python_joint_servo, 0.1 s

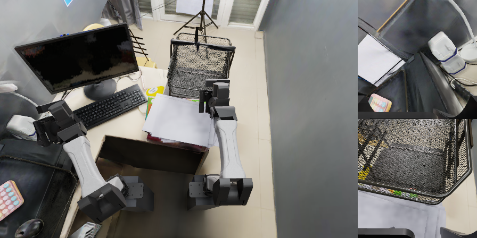R joints -1 72 72 -42 -1 -1, 334 -213 217, 73 0 -68, 0 -100 0, 74. L joints 32 63 62 -34 -47 17, 160 467 260, 8 92 -38, 70 -33 -64, 52. Camera -121 -48 984, 46 -2 -89, -2 -100 1
right.servo_j([-0.013, 1.263, 1.252, -0.738, -0.009, -0.009])
right.gripper.move(0.074)
left.servo_j([0.557, 1.107, 1.084, -0.585, -0.827, 0.289])
left.gripper.move(0.052)

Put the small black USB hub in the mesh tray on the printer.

left.servo_j([0.460, 1.237, 1.171, -0.639, -0.984, -0.016])
